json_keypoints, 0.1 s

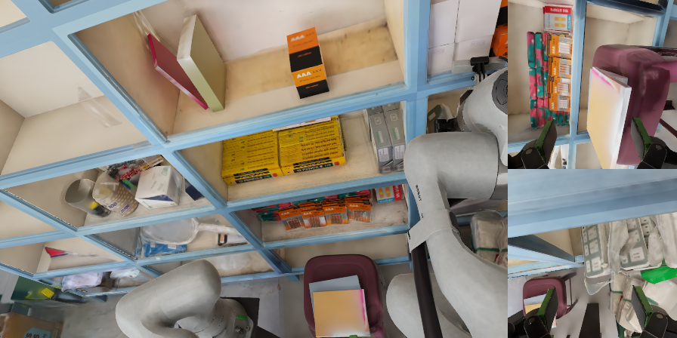R 346 -361 284, 48 1 -88, -3 -100 -3, 87. L -4 -65 -324, 96 2 -29, -28 -15 -95, 88. Camera -158 -197 1006, 51 34 -79, 10 -94 -33
{"right": {"points": [288.4, -362.7, 389.2, 347.3, -307.6, 285.3, 344.5, -414.9, 282.3]}, "left": {"points": [-118.8, -67.0, -289.8, -18.8, -72.9, -375.1, 11.3, -56.4, -273.1]}}

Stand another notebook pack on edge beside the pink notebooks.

{"right": {"points": [288.4, -362.7, 389.2, 347.3, -307.6, 285.4, 344.5, -415.0, 282.4]}, "left": {"points": [-121.0, -63.0, -305.0, -20.5, -55.1, -389.4, 8.4, -50.1, -285.9]}}
